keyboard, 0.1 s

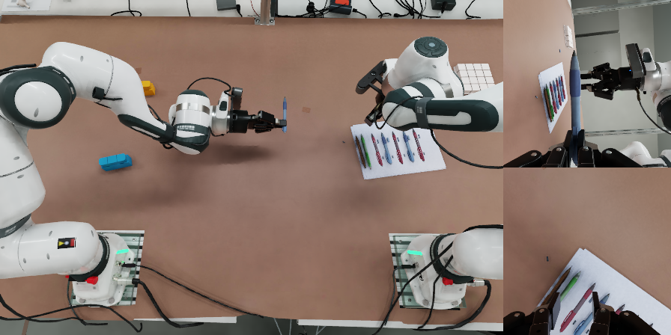R 413 901 475, 2 100 2, 73 -3 69, 40. L 103 881 445, 100 8 -2, 8 -99 -8, 10. Camera 1038, 0 95 32, 100 0 0

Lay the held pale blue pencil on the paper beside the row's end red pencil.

R> a14 r5 w1 e3 L> d11 f1 x10
